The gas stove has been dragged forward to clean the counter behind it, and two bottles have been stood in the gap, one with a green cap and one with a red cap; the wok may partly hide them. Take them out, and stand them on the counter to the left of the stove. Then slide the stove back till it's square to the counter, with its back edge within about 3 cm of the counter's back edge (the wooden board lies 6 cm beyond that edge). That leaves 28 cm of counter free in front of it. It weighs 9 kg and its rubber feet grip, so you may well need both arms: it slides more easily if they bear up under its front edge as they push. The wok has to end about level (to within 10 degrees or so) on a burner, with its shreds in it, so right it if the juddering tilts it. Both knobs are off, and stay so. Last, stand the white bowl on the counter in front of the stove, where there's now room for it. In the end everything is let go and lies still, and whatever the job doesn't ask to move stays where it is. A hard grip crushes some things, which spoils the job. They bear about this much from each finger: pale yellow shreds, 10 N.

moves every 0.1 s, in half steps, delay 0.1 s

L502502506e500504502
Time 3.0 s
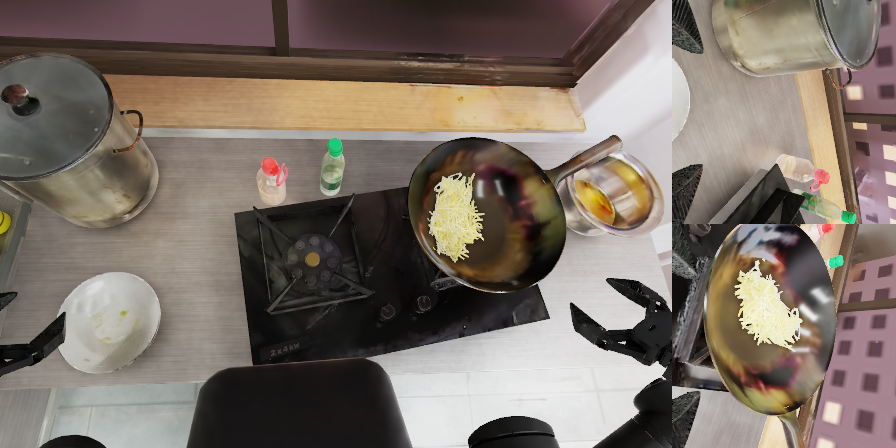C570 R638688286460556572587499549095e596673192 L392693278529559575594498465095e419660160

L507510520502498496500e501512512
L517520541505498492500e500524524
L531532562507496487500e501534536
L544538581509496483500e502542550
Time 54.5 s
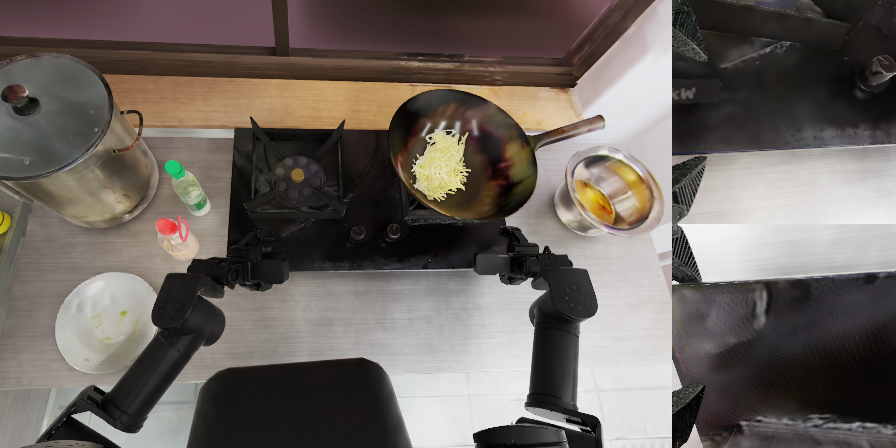C570 R634753320510591539496461592084e602673216 L487748313541583538504540408085e423683213

R489440573520496501500 L487452571518494499495
R488434585522496500507e502496526 L487452569518494499505
R488440579522496500500 L488444583520494499500e502498530
R488438579522496500500 L485450573518494501500
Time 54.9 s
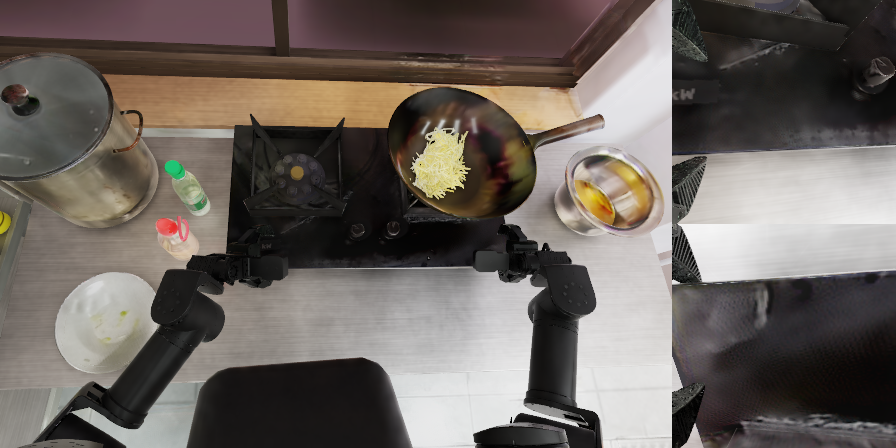C570 R634753321510592538497462592084e602673218 L487748315541583538504540408086e423683214

R485428595526496500500e502496530 L481446572518494501490
R486436585522496500500 L481444572518494501492
R484434581522496502500 L478436588522494500494e498496530
R484434583522496502500 L478442584522494500500
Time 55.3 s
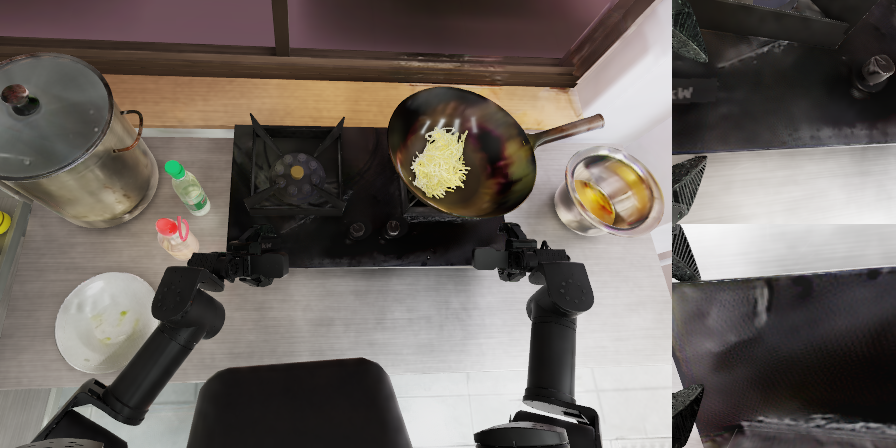C570 R634753322511592538497462592086e602673219 L487748316542583537503539408085e423683215

R488436579522496502500 L481448576518494501495
R489442575520496501500 L481454568516494501494
R491450567518496501514 L482462559514494499514e499498520
R490452559516496501500 L482464555514494501505
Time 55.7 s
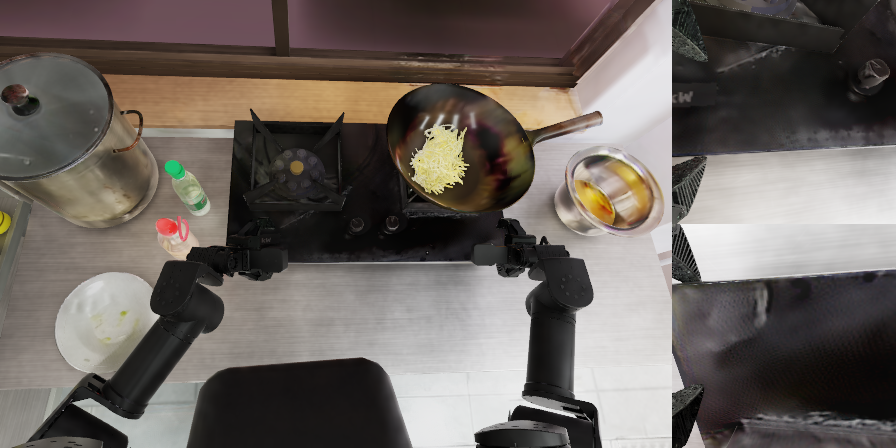C570 R633753325510592539497461592087e601673221 L487746319542582538503541409086e423683217

R490458555516498501500 L480462560514494501500e499498518
R491460547512498501496 L486482527
R492454551514498501500e501498514 L501510488494500500500
R493464541512498501500 L503516486494500500500
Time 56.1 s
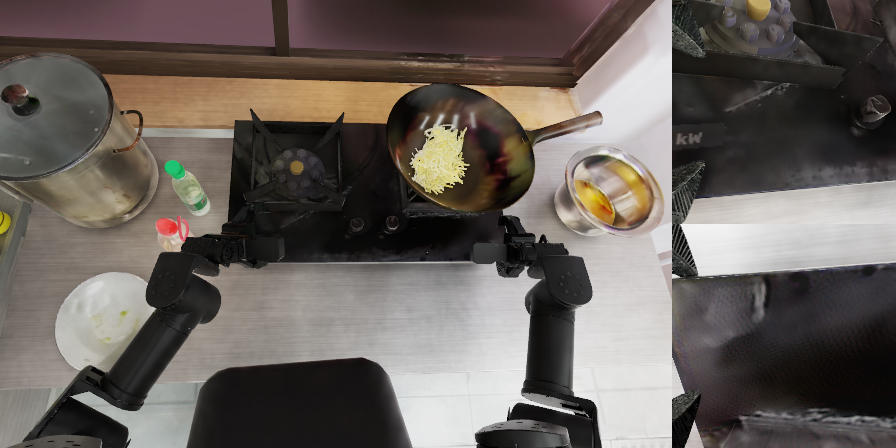C570 R633753326510592539497461592093e601672222 L484740327540580545506547412090e423682220

R493466539512498501500 L505516490
R493468537510498501507 L505518492
R492470533510498501500 L507518491496502500500
R492476533510498501500 L507518489494502500500
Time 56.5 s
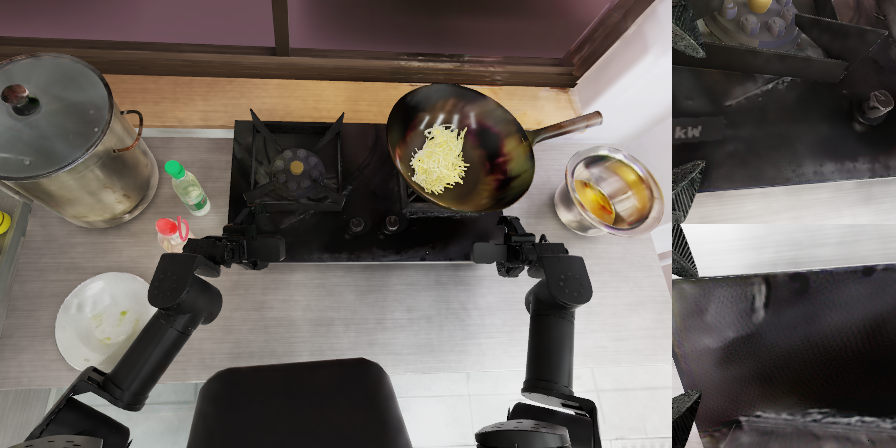C570 R633753326510592539497462592093e601672222 L485742326540580544506546411090e423682220

R492480531508498501500 L507518491
R492486531508498501500 L507518491
R494486527506498502500 L507518491496502500500
R494484523506498502500 L507518489
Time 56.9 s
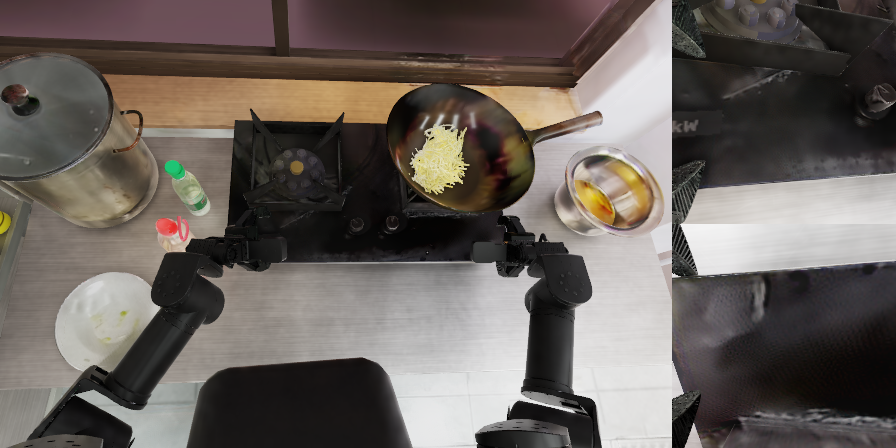C570 R633753326510592538497462592094e601672222 L486744326540581543505545411090e424683220

R493484519 L505516488494502500500
R493486515504498502500 L503516484494502500500
R493488513 L503518482494502500500
R493488515 L501516482494502500500
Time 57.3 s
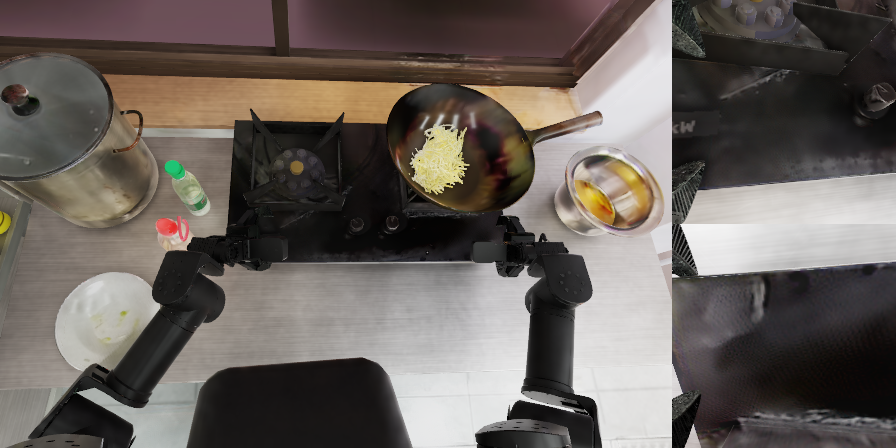C570 R633753326510592538497462592093e601672222 L486745326541581542505544410090e424683221

R493488515 L501516482494502500500
R493488515 L501516482494500500500
R493488515 L499514484
R500500500500500500500 L500500500500500500500
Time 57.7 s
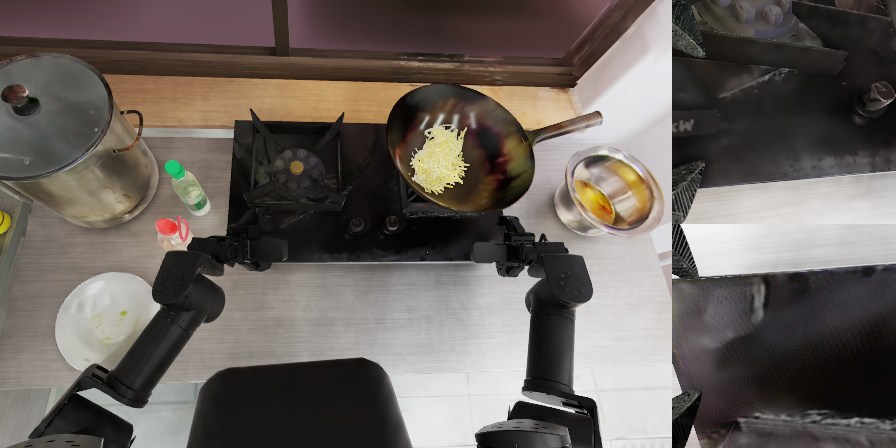C570 R633753326510592538497462592092e602672222 L486745326541581542504544410090e424683221

L500500500
hold
hold
R498498504
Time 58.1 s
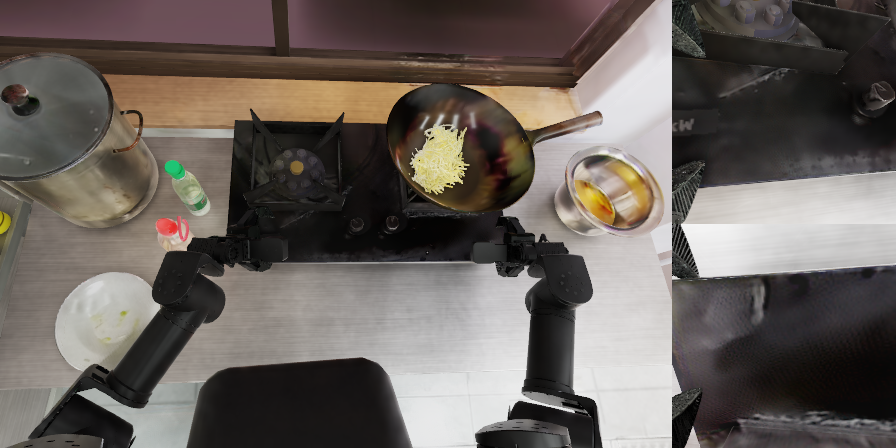C570 R633753325510592538497462593091e602672221 L487745326541581542505544410090e424683220

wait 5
R500460472500500500514 L497476482
R502422442 L493450464
R495404434508502499460 L487434461504498502460
R483412435510502501460 L481436463506496504460
R477444456508502501460 L484458473506496504460
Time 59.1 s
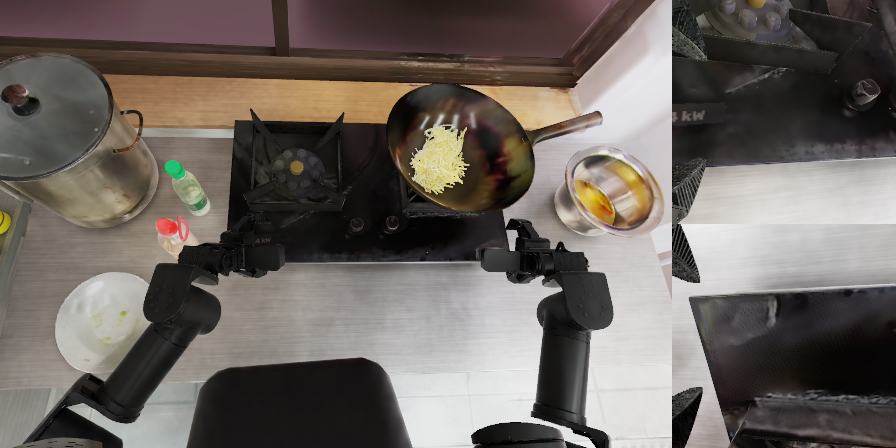C570 R631737318508590542497458591083e602672210 L484736319539582543505544411078e421682215

R486472475506502500470 L489476485506498502474
R487484485506502502487 L487486491504498502489
R489482487506502502494 L486486495506496504500
R487480489506502502500 L488484495506496504500
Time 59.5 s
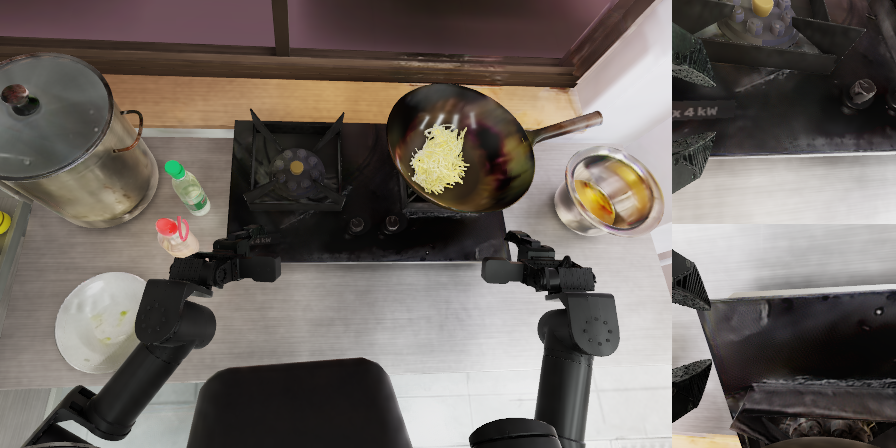C570 R627729314508587548498452588046e599673201 L481732315536581546505548412044e418681210

R485480489506502502500 L491486491504498502500
R485480489506502502500 L491486491504498502500
R487480489506502502500 L487486493506496504500
R493488490 L492488497
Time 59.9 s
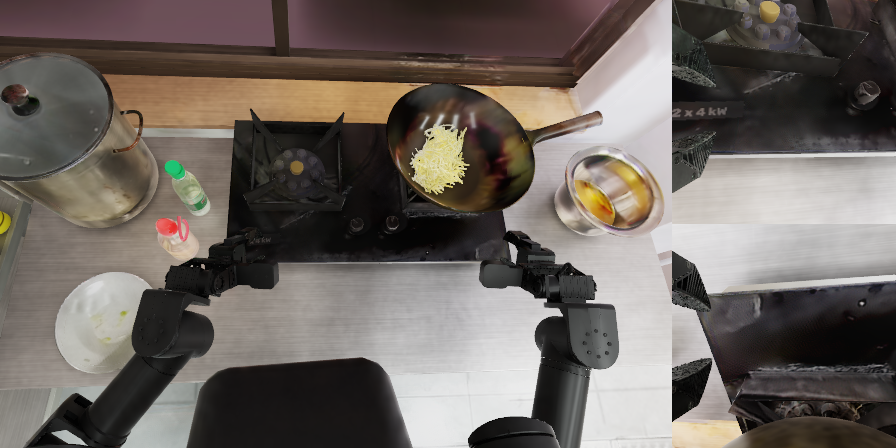C570 R623724314507585553499447585045e597674197 L479730313534580549506550414044e417681207

R493488490504502502500 L494490494504498502500
R489484491506502502500 L492486495
R487480491506502502500 L489486493504498502500
R485480491506502502500 L488484495506496504500
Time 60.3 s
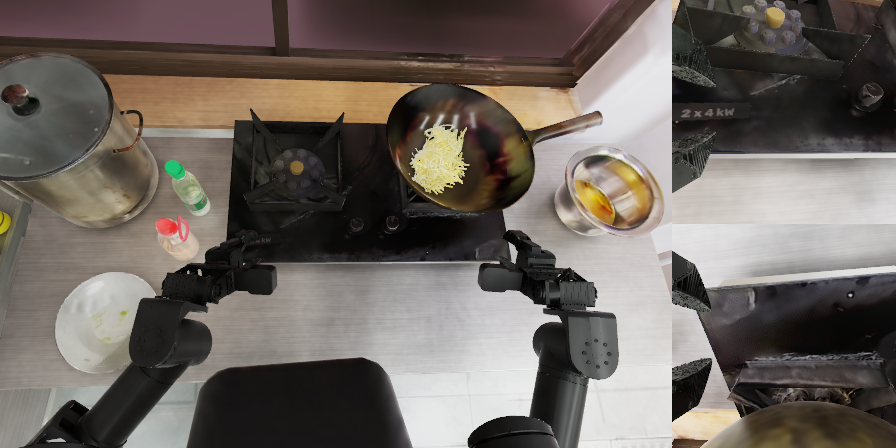C570 R620720313506582557500443582045e594674194 L477728311531580552506553415044e416680204

R487480491506502502500 L487486493506496504500
R487482489506502502500e498492474 L491486491506498502500
R487480489506502502500e500490474 L489486491504498502500
R485482487504502500500 L487486493504496504500
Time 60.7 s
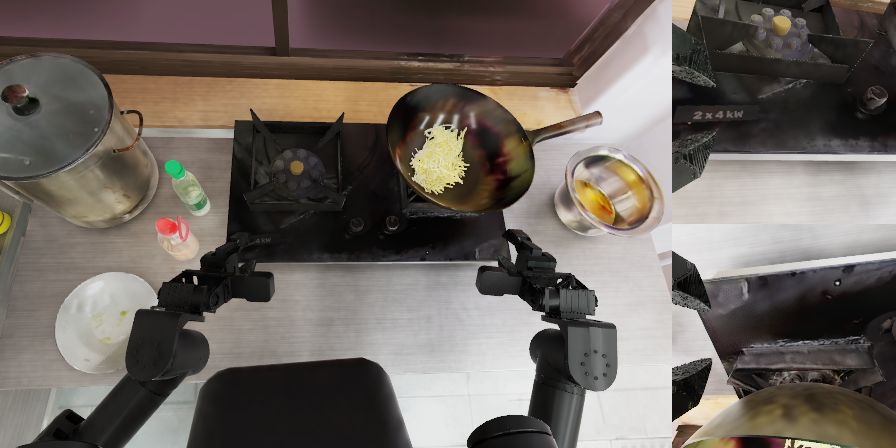C570 R617715313506578562502438578045e592674190 L474726309528578555507556417044e414679201

R491490491 L492488497
R491490493502502502500 L495490492504498502500
R488486495502502502500e507490483 L489488493504498502500
R486480495504502502500e509488481 L489486491504498502500
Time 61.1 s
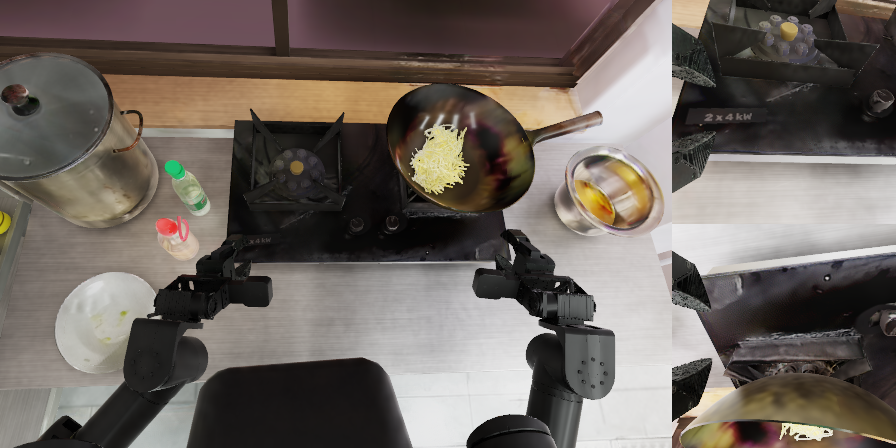C570 R615712312506577564504436576045e591674188 L472724308526578558507558419044e414678198

R481482493 L487484493506496504500
R483484493502500500500 L487484493506496504500
R482482495504500502500 L491486489506498502500
R484482495504502502500e503492484 L489486491506498504500
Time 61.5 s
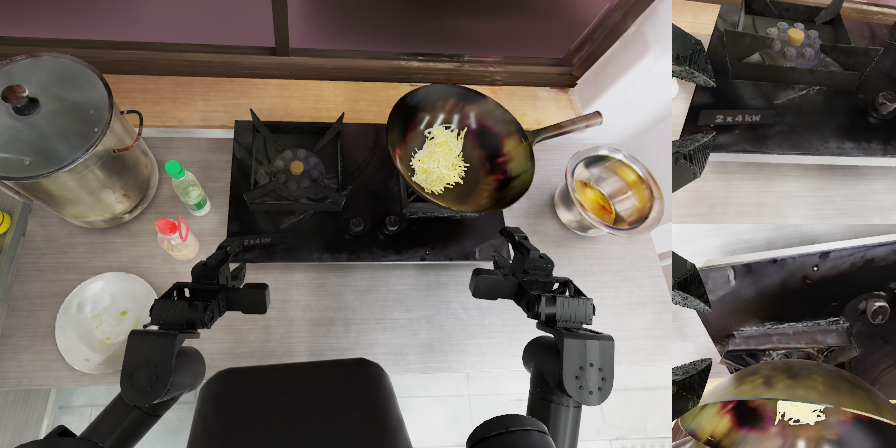C570 R610706312505574567504433574045e592672186 L470721306523576561507561421044e412677195

R486482495504502502500e509488485 L487488491504496504500
R480486497 L491486493504498502500
R480488501496500502500 L491486491504498502500
R480486505 L487486493506496504500
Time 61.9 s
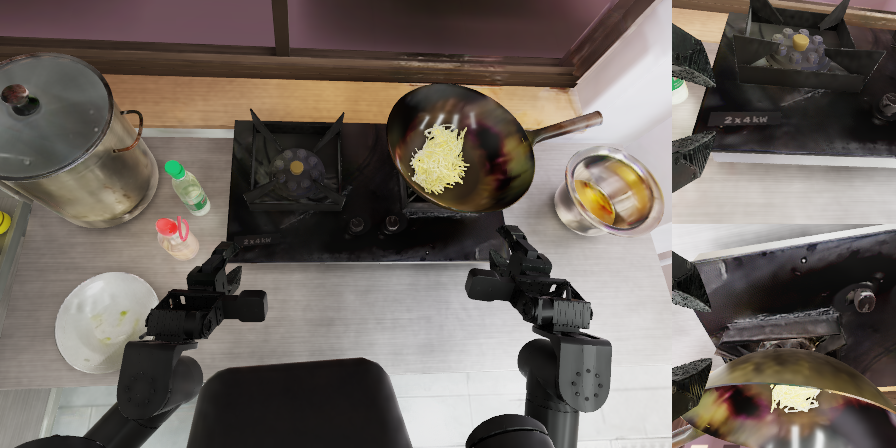C570 R607703313504573568506432573045e592672185 L467719304519575564507564423044e411675192

R481482509 L487486493506496504500
R480482507498500502500e515496511 L491486489
R480482507e517496511 L489486491504498502500
R480482507 L485484493506496504500
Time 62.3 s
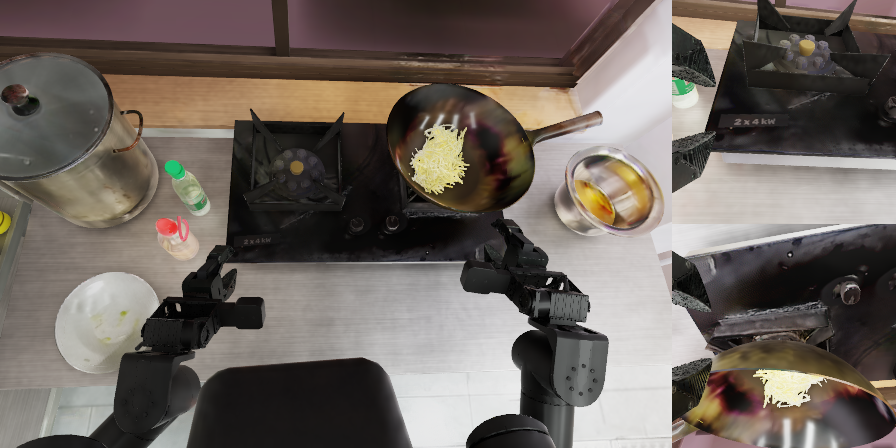C570 R603699315503573568508432573045e593673187 L465717302517573566507566425044e410674189

R480484507498500500500 L487486493506496504500
R482486507498500502500 L491488493
R484488507496500502500 L493490492504498502500
R486488507 L492488495504498502500
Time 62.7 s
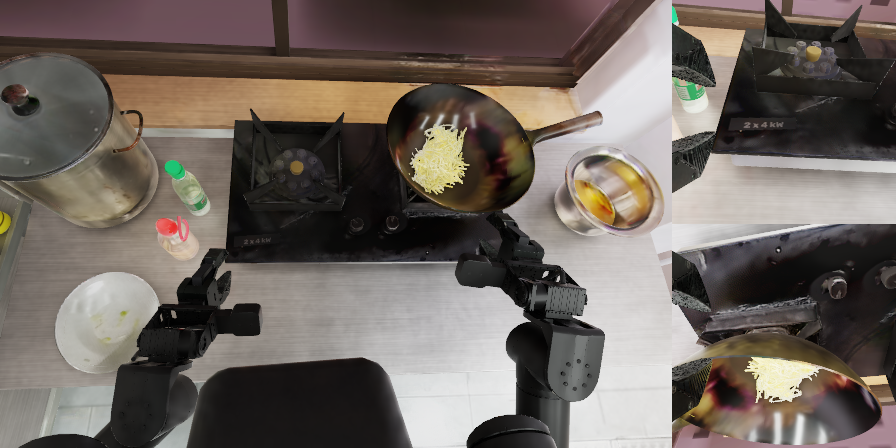C570 R599696316502574567509433574045e594673190 L462715300514571569507568427044e409672186

R489488509 L494490494504498502500
R488492505498500500500 L494488496
R490494505 L496490496
R492492505496500500500e511500515 L494492496504498502500
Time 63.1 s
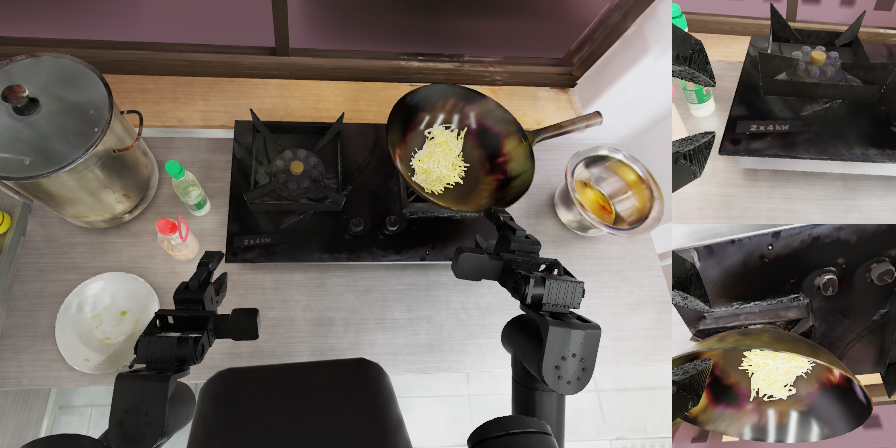C570 R596694318501575566509434574045e594674194 L461714299512570570507570429044e408671184

R494494502e511498513 L492492499
R492494503 L498494496
R494496502 L498492498
R494496502498500500500 L496492500502498500500
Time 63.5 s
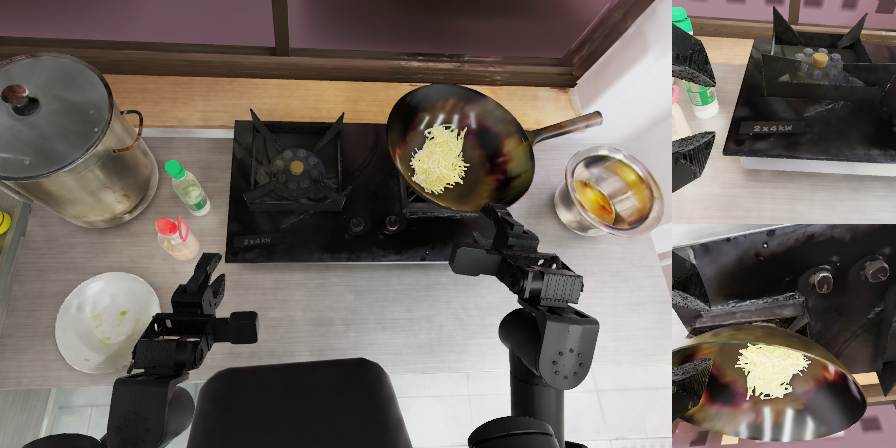C570 R594692319500576565509435575045e595675197 L460713298511570571506571430044e408670183

R496496500 L494492500
R496498500496500500500 L496492500504498502500
R496498500 L496492500
R496496502 L498494498
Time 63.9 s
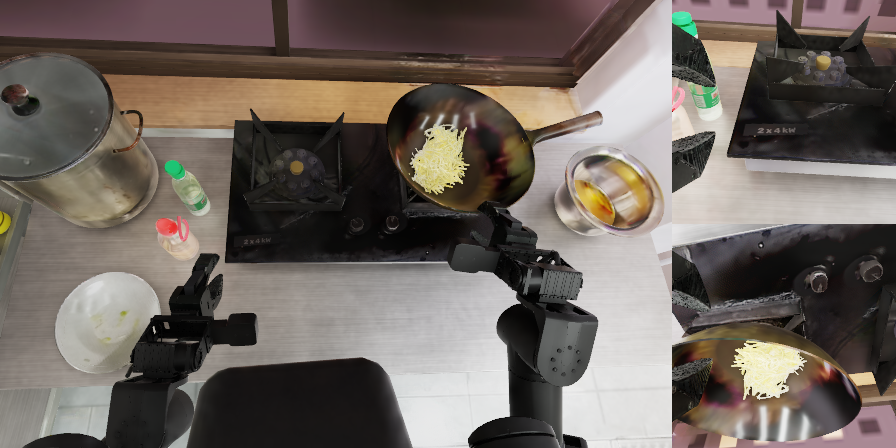C570 R593691320500576565509436576045e595675198 L459712297509569572506572431044e408669182

R496498502 L498492500
R496496502498502500500 L496492500502498500500
R496496502 L494492500
R496496502498500500500 L496492500504498502500
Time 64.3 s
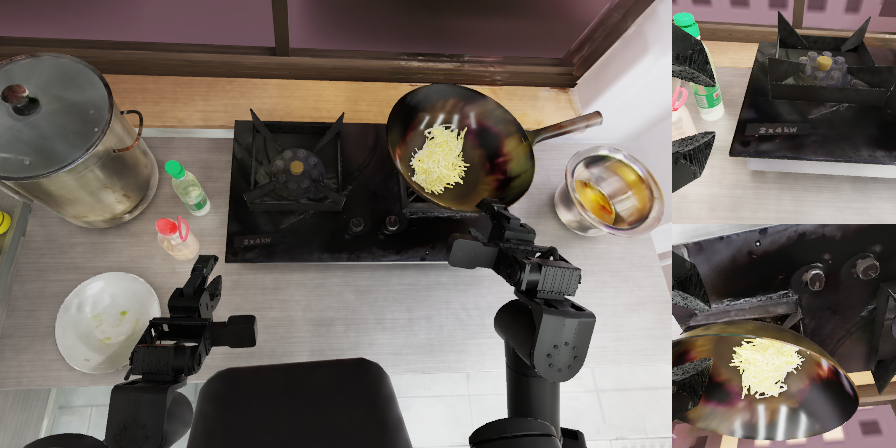C570 R592690321500577564510436576045e595675200 L458712297509568572506572431044e407669181

R498500500 L496492502
hold
R502504496
R502504496
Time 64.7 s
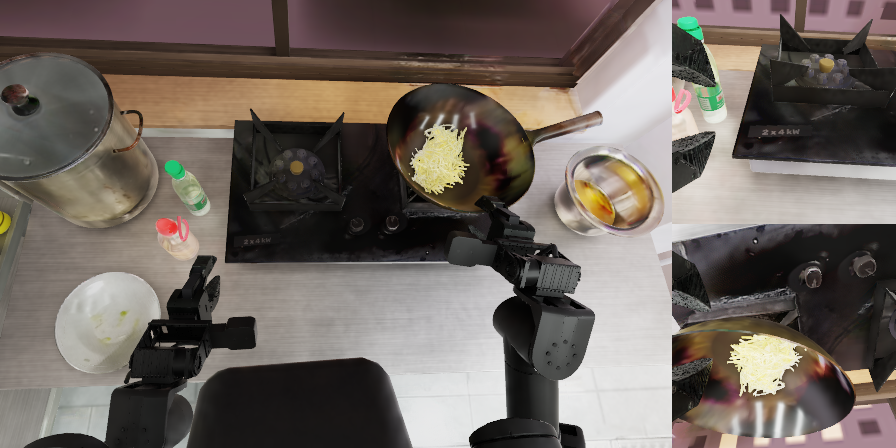C570 R591689321499577564510436576045e595676202 L458711296508568573506573432044e407669181

R502504496
R502502498
hold
hold
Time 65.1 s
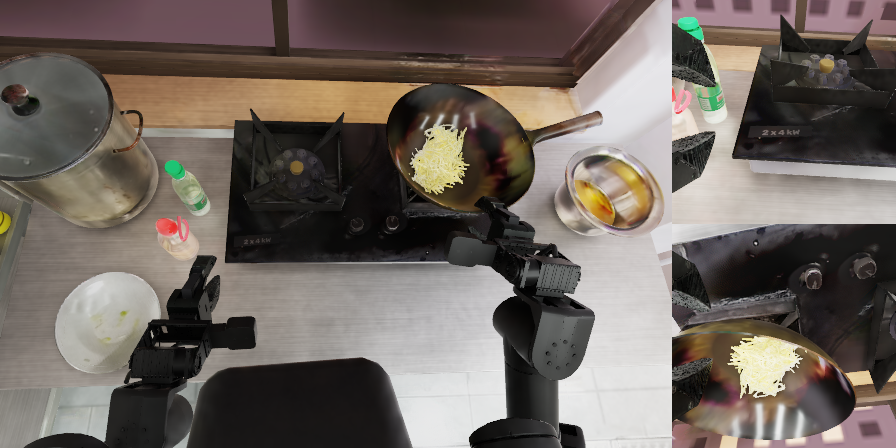C570 R591690321500577564510437577045e595676202 L458711297508567574506573432044e407669181

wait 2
R500510506
R501520514
R501524518
R499516514
R499516516
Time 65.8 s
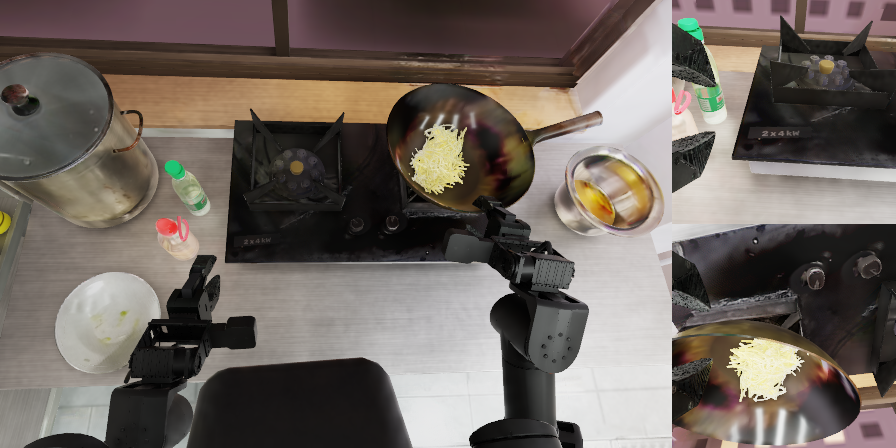C570 R592694323500577563510437577045e595676203 L458711297508567574506573432044e407669181

R499518520
R501522520
R499514514
R499516514
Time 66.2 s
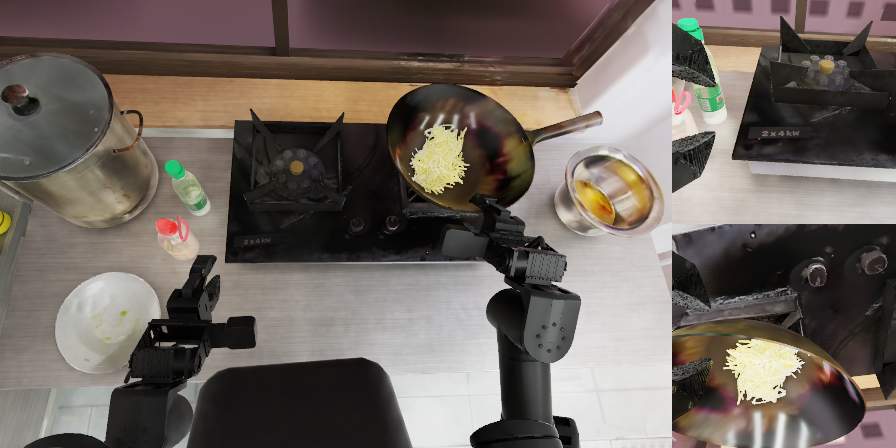C570 R592697326500578563510437577045e594676204 L458711297508567574506573432044e407669181

R499518518
R501522520
R499516516
R499506508500500500460
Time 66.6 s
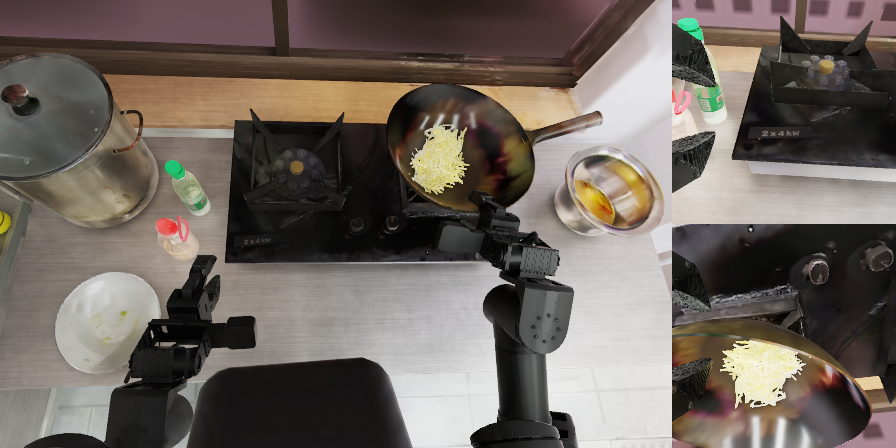C570 R592701329500577563510437577045e594677206 L458711297508567574506573432044e407669181

R498500504500500500460
R498498502500500500464
R500496504502500500483
R502490506504500500488
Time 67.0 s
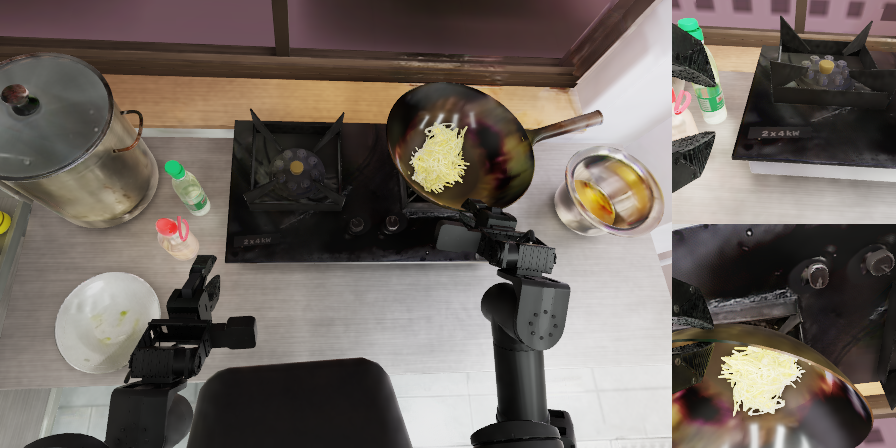C570 R592703329500579562510439578013e594677207 L458711297508567574506573432044e407669181

R502490506504500500488
R502490506504500500488
R503498510508500497490
R505504512512500495490
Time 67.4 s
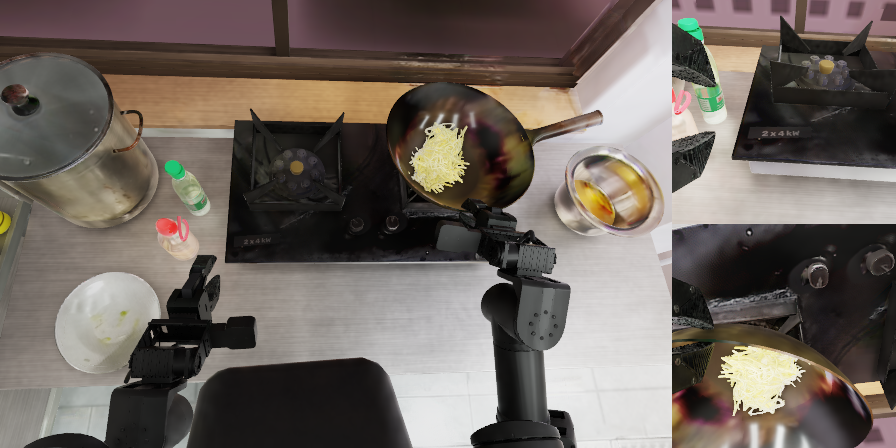C570 R592703330500578563510437577013e594677206 L458711297508567574506573432044e407669181

R507514508510500495490
R506520506510500495490
R506520506510500495490
R506520506510502493490
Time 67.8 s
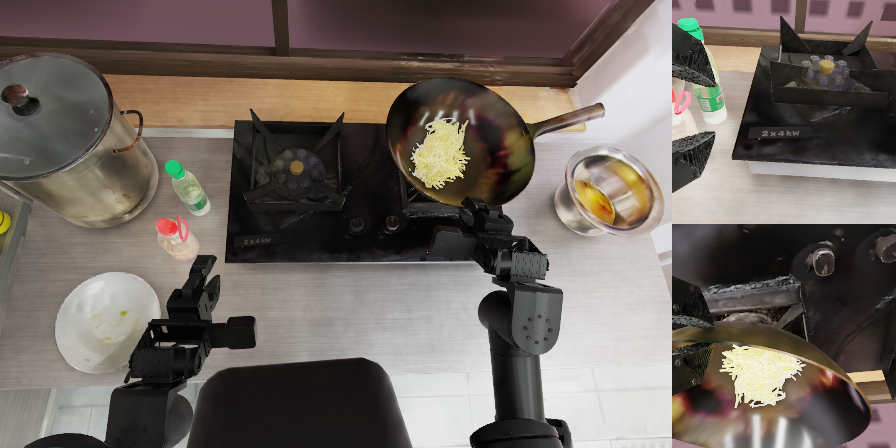C570 R593705332502572569507431572014e593677203 L458711297508567574506573432044e407669181

R504514502504502496532
R500508498500500500532
R500506496498500500527
R498510494496500500511
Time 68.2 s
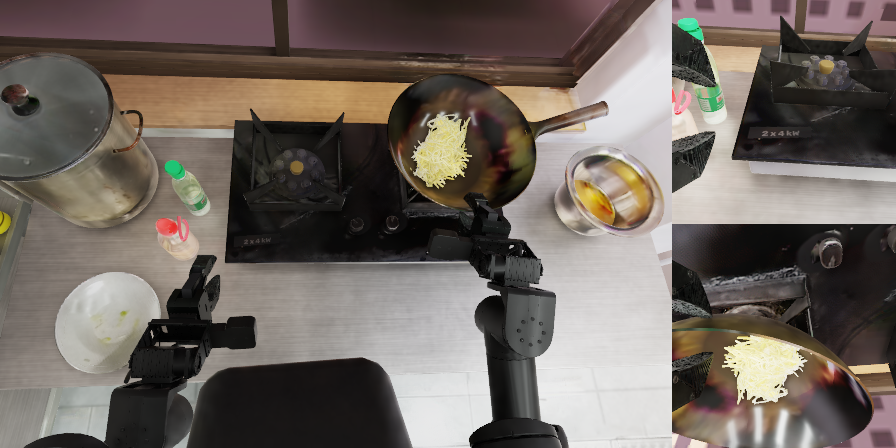C570 R594705333504569573506427568038e592677202 L458711297508567574506573432044e407669181

R496514494
R495514492
R498510494
R500508496
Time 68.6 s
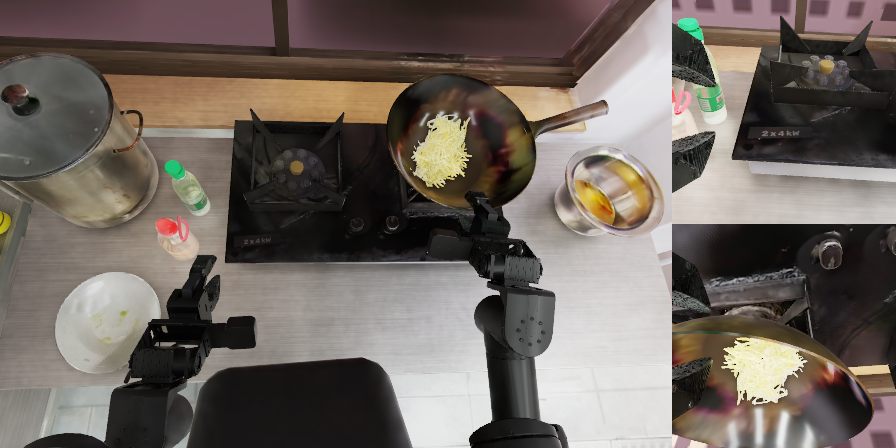C570 R593706333504569572506428569044e592677201 L458711297508567574506573432044e407669181

R498476468
R496444438
R497424424
R498428422
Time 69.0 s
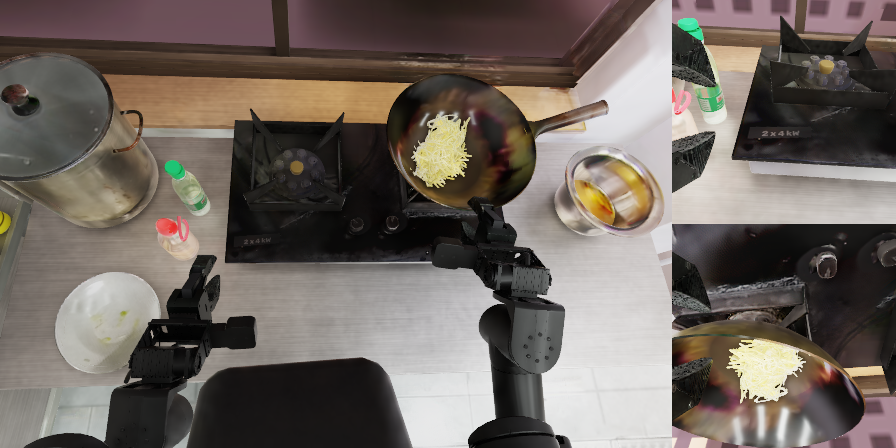C570 R592697323504570571506429570044e592676195 L458711297508567574506573432044e407669181

R501458452
R503488484
hold
hold
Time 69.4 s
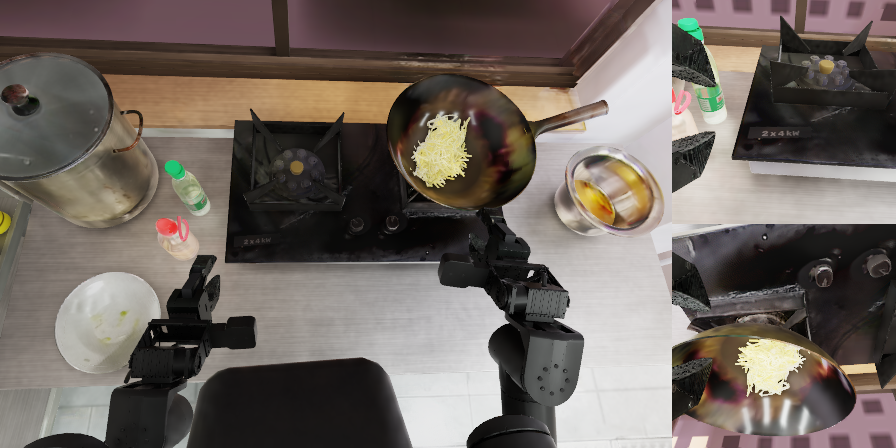C570 R592692318504570571506428570044e592674190 L458711297508567574506573432044e407669181

hold
L498504498e500498498
L494518494500498498500e501496490
L483538487498496498500e503490480
L470558478496492500500e504486470
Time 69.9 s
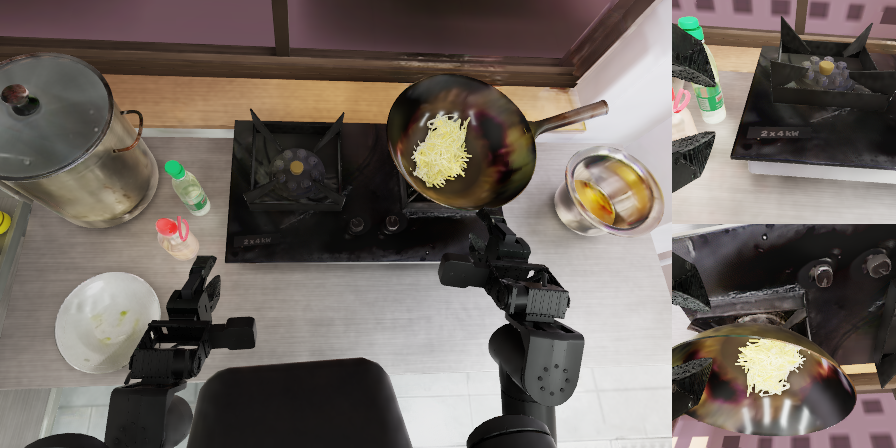C570 R592692318504570571506428570044e592674190 L457713296508567574508574433044e408668179

L460572469496490500500e505480462
L451582455496488500500e507474453
L436590442494484500500e506468447
L425596427494482500500e506462445
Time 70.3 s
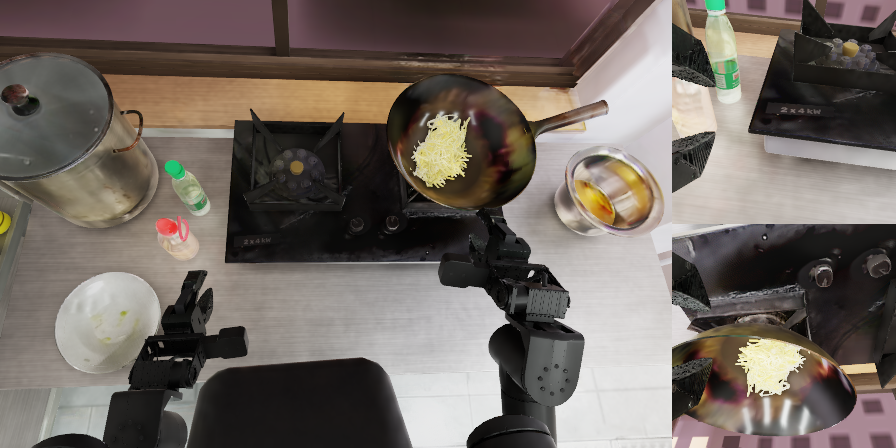C570 R592692317504570571506428570044e592674190 L450726290503567574514573433044e409664172

L414594416494480502500e506458445
L405590403494478504500e508454447
L396580393494476506500e506452449
L391568383495476510500e507450453
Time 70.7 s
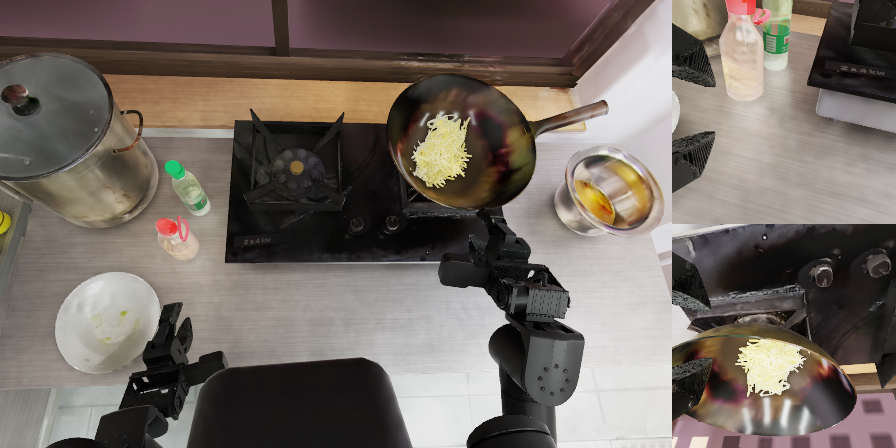C570 R592692317504570571506428570044e592674190 L433743275492568573524572435044e410656161

L391554381495476512500e507450457
L397542383495478510500e505452464
L406528392497480510500e504454470
L417518408497484512500e502462476
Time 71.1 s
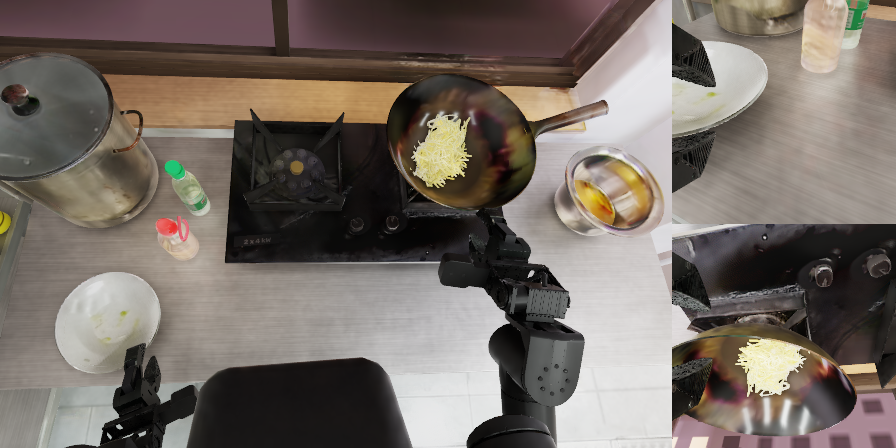C570 R592692317504570571506428570044e592674190 L412752253475568569530573439044e411647154

L437510428497488510500e503472482
L463504457498494506500e501482490
L484502479e500490496
L493502492
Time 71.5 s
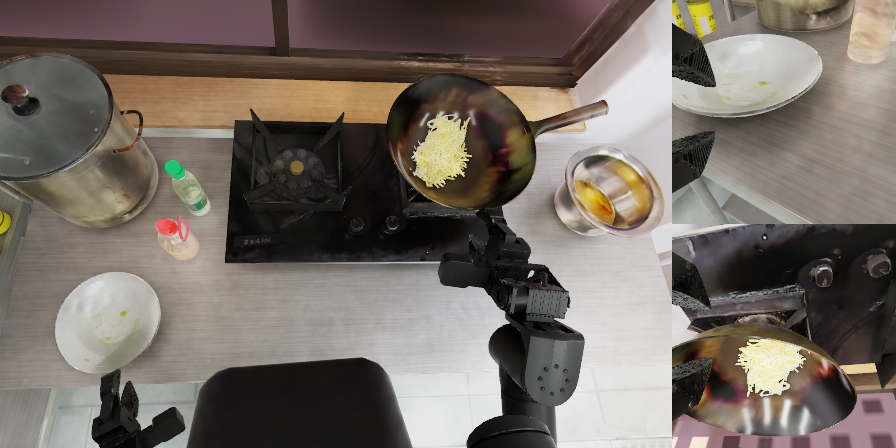C570 R592692317504570571506428570044e592674190 L402754241467567567530575440044e412642151

L496500498
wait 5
L497510508
L491518515
L492520523
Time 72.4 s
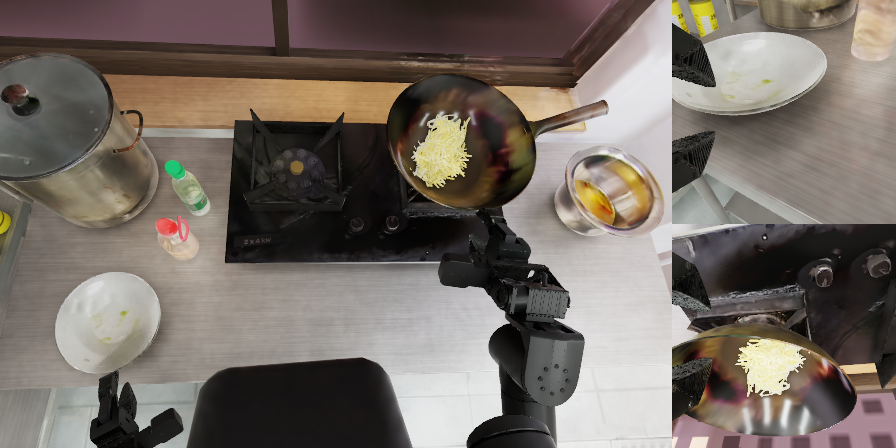C570 R592692317504570571506428570044e592674190 L400755241466567566530574440044e412642151

L492520523
L494520523
L497514514
L497514516
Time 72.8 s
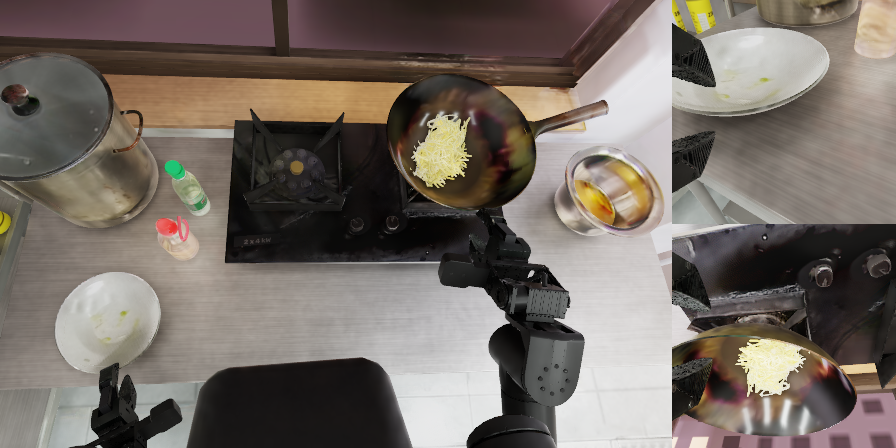C570 R592692317504570571506428570044e592674190 L398759245466567566530575440044e411646154

L495518518
L492520523
L492520523
L492520523
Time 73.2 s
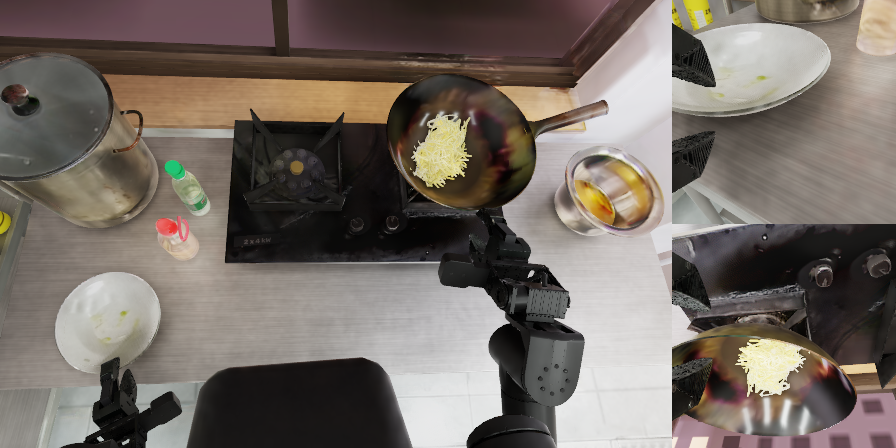C570 R592692317504570571506428570044e592674190 L397762249466567566530574440044e411650156

L497514516
L501506508500500500460
L504502502500500498460
L502502500500500498465
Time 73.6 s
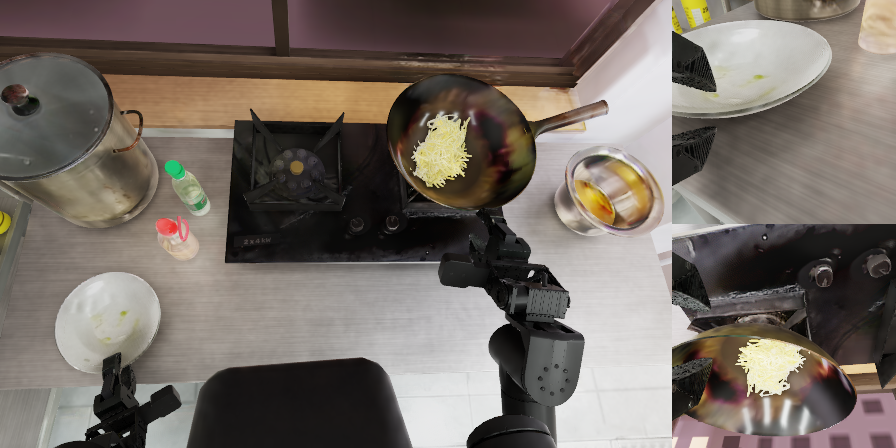C570 R592692317504570571506428570044e592674190 L396764251466567567530575440025e411652158

L502500500500500500485
L498496504500500502495
L500496504502500500495
L500496506502500500495
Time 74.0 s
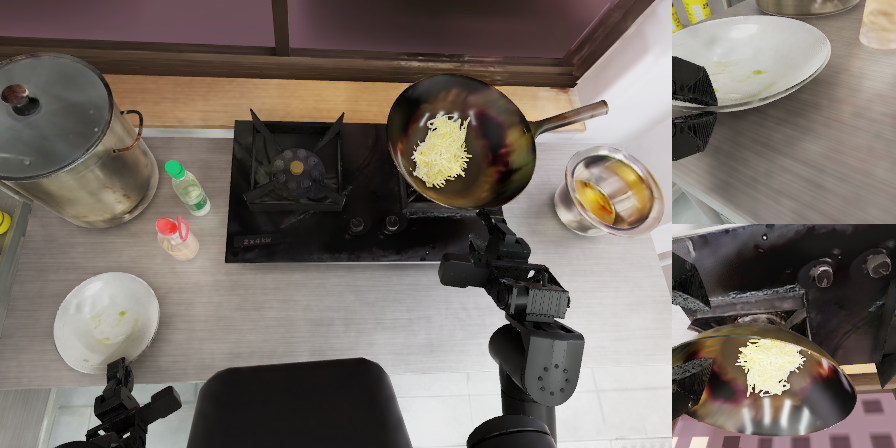C570 R592692317504570571506428570044e592674190 L396765250467568566530574440006e410652158

L510466497502508500495
L519434489500514502495
L540432473500524500494
L551444462500532500494
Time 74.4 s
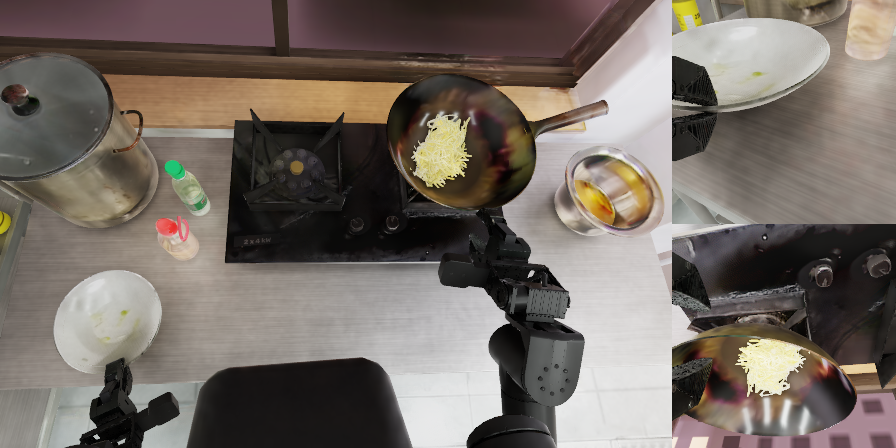C570 R592692317504570571506428570044e592674190 L399757249471567569526574438006e407645156

L557454454498536500494
L557452456498534500494
L557452458500534500494
L557452458500534498494
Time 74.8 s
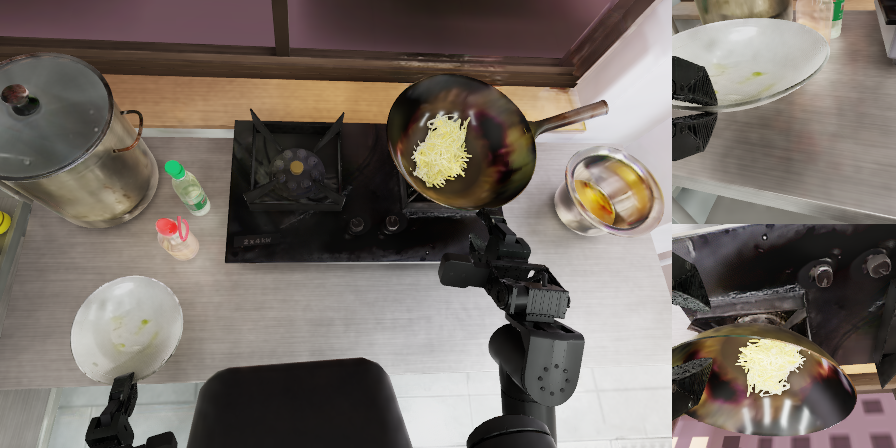C570 R592692317504570571506429570044e592674190 L411747242488567574510575434006e400630154

L534472473498520498494
L511490489498506500494
hold
hold
